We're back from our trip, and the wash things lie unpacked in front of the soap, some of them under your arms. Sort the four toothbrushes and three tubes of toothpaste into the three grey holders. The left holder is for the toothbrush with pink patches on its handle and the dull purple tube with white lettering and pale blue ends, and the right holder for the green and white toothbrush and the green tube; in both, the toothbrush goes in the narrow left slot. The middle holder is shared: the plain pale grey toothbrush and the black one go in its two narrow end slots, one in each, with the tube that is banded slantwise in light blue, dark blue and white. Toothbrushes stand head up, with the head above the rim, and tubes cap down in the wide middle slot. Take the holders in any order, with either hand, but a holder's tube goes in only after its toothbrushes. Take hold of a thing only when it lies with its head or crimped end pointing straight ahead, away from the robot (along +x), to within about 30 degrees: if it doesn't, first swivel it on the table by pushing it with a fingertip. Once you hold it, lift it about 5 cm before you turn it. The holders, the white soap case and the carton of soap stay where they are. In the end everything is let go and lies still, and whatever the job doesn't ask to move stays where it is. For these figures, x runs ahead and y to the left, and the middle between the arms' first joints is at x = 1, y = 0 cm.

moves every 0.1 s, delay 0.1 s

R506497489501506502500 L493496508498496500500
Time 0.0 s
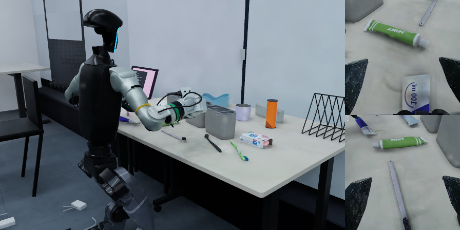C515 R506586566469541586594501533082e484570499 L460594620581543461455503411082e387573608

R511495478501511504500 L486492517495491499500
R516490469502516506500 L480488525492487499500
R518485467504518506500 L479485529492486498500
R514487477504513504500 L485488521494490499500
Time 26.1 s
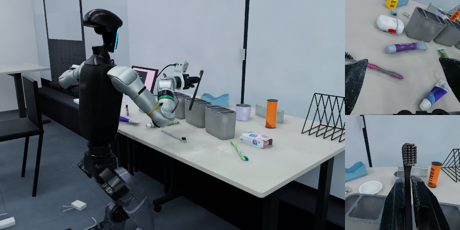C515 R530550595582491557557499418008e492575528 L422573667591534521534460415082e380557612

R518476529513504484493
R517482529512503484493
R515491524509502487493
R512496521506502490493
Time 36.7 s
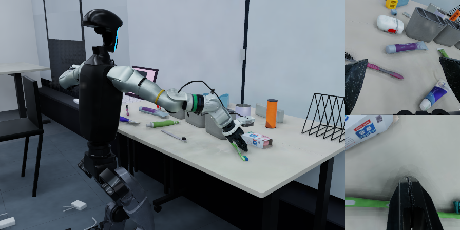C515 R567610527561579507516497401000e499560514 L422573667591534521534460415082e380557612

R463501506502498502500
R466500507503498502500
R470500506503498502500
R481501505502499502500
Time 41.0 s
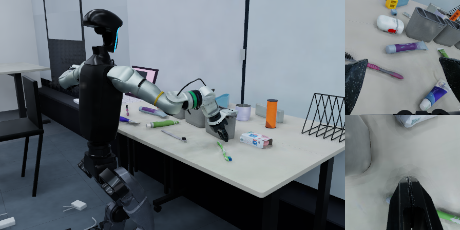C515 R552611548546587517537499407000e498562514 L422573667591534521534460415082e380557612

R470501495500496500500
R464501496501494501500
R463501494501493501500
R463501491501493502500
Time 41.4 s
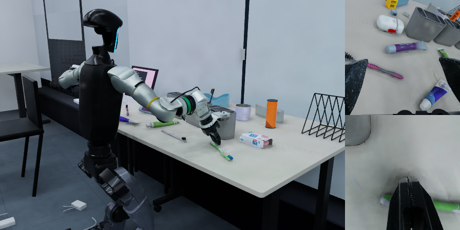C515 R542611545547586519541498409000e492565506 L422573667591534521534460415082e380557612

R465501487500493502500
R466501484500493501500
R469501480501493501500
R471500478501493501500
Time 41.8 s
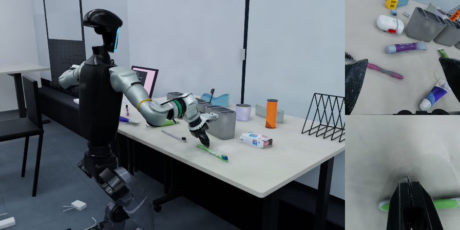C515 R531611539545586523548498412000e485565496 L422573667591534521534460415082e380557612

R475501474500493501500e475492477
R479500472500493501500e474491479
R485500467499493500500
R488500464498493500500
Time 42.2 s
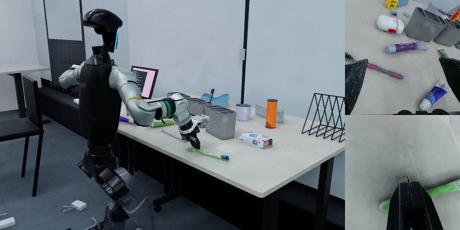C515 R522611531540587529556502417000e476561488 L422573667591534521534460415082e380557612

R494500461498494499500
R497501461498494499500
R502500460498495499500
R504500459498495499500
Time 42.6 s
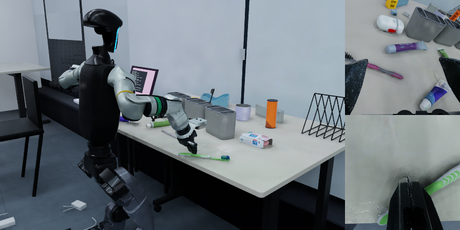C515 R520611521538586533562502421000e470555483 L422573667591534521534460415082e380557612

R508499459498495499500
R511499460498494499500
R515500461498494499500
R517501462498495500500
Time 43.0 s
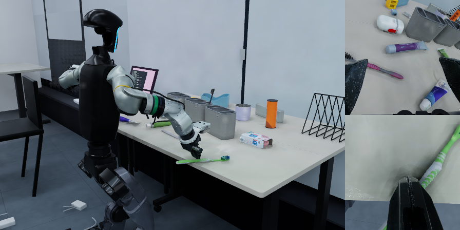C515 R524610508537586536568502427000e469551482 L422573667591534521534460415082e380557612

R514503464497496501500
R512503468497497501500
R504504476497498502500
R498504483497500502500
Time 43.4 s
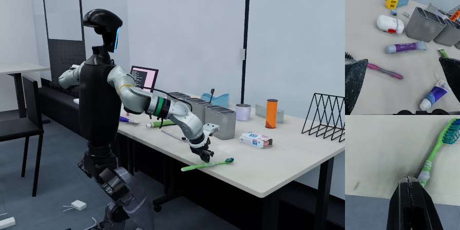C515 R529610500536585538572501430000e472550483 L422573667591534521534460415082e380557612

R491496492497501502500
R489487498497501501500
R506482500497501502500
R526480502497500502500
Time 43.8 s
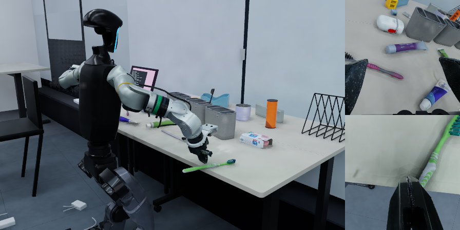C515 R527607499534587536573500431000e474548484 L422573667591534521534460415082e380557612

R525487496497501503500
R519499490494503507514
R523503493493502508507
R525504491491501508500
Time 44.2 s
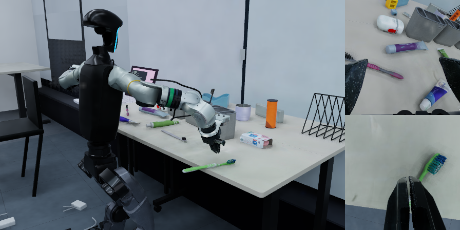C515 R542600506534586539575501434008e484547490 L422573667591534521534460415082e380557612

R514510490486502511513
R506513494484501513516
R505509499486501511509
R502508493488502509500
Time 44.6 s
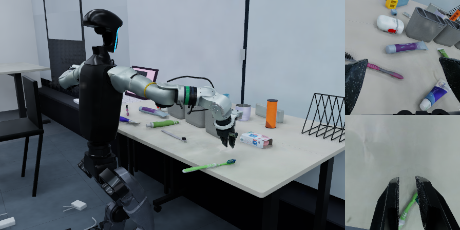C515 R550600512526591532577501436019e495550500 L422573667591534521534460415082e380557612

R499507492489502507516
R499505496491501506516
R500504499493501505509
R500503497493501505500
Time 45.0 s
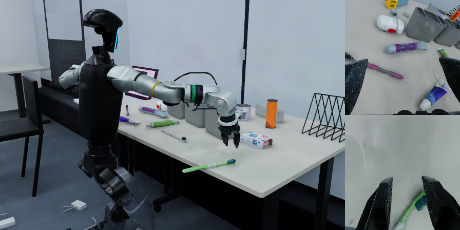C515 R551600514521595525577500436035e499550507 L422573667591534521534460415082e380557612

R499503495494501504500
R499503495494501503500
R499503496494501503500
R500502499495500503500
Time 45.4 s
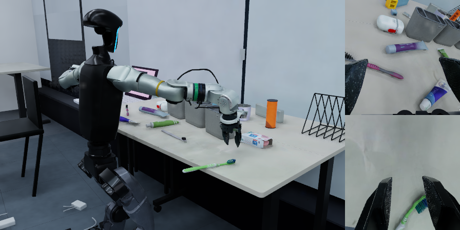C515 R552600516518596522577500436035e502549512 L422573667591534521534460415082e380557612

R499503496495501503500
R498504492496501502500
R497503491497501502500
R498502492497500501500
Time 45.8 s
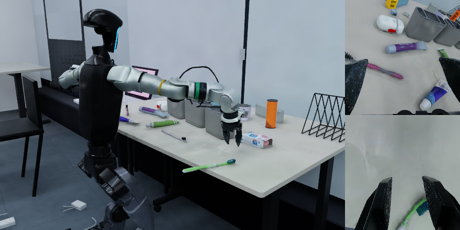C515 R553600517517596520577500436035e503549516 L422573667591534521534460415082e380557612

R498502493497501501500
R498502494497500501500
R498502494
R498502495
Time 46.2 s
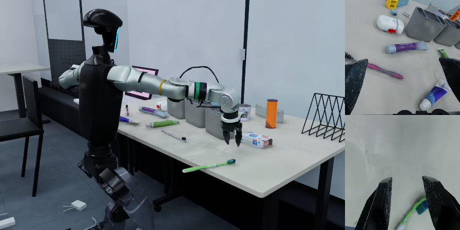C515 R552600516516597519577500436035e503549516 L422573667591534521534460415082e380557612

R499501496
hold
hold
R501499502
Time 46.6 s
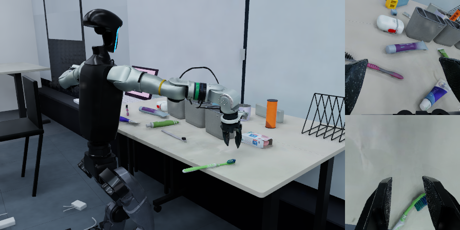C515 R552601514516597518577499436035e503549516 L422573667591534521534460415082e380557612

R501499502
hold
hold
hold
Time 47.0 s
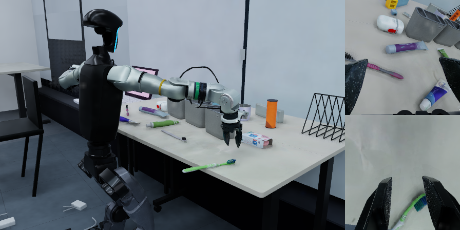C515 R552601515516597518577499436035e502549514 L422573667591534521534460415082e380557612

R490500491499507502500
R481500481498513503500
R483500489500511502500
R487498497502510501500
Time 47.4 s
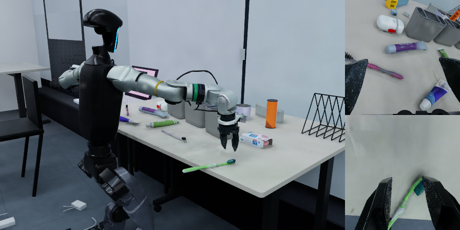C515 R547602508514598511570498428035e500549508 L422573667591534521534460415082e380557612

R489498493501511501500
R487498487500512502500
R489498490501510501500
R492498492501508501500
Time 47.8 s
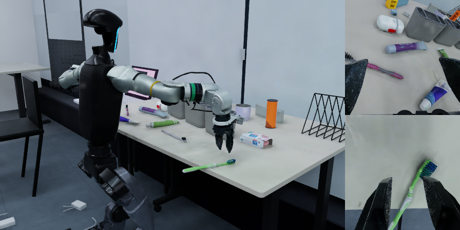C515 R543602505513599509561499421035e497549503 L422573667591534521534460415082e380557612

R495497494501507500500
R497498493500507500500
R497498491500507501500
R498498491500508501500
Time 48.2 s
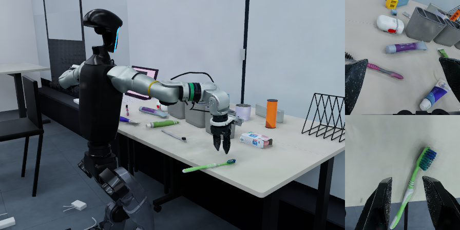C515 R541601503512599508556499417035e496549502 L422573667591534521534460415082e380557612

R497498489499508501500
R496499491499507501500
R498499494500504500500
R499499495500503500500
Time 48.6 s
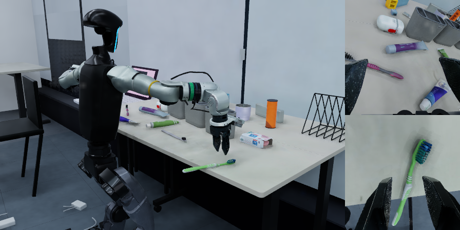C515 R540601501511599506550499413035e496548502 L422573667591534521534460415082e380557612

R500499496
R500498497
R501498498
R501499499
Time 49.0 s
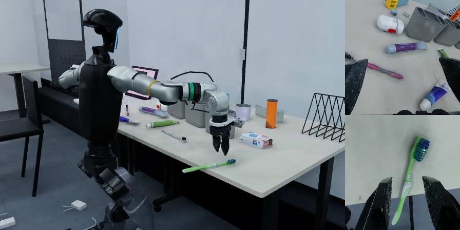C515 R540601500511599505549499413035e496548502 L422573667591534521534460415082e380557612

hold
hold
hold
hold
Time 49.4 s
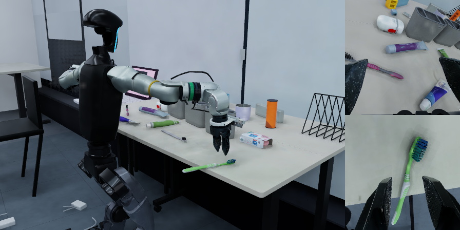C515 R540601500512599506549499413035e496549502 L422573667591534521534460415082e380557612

R499513499500501500500
R499525499500503500500
R500529499500503500500
R501525499500503499500
R501515497
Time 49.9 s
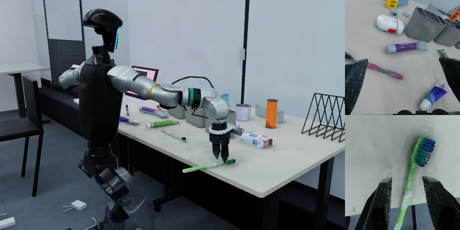C515 R540610500512599505546499411035e497552503 L422573667591534521534460415082e380557612

R501506498
R500501499500500500465
R499502501500500501465
R499502502500499501479
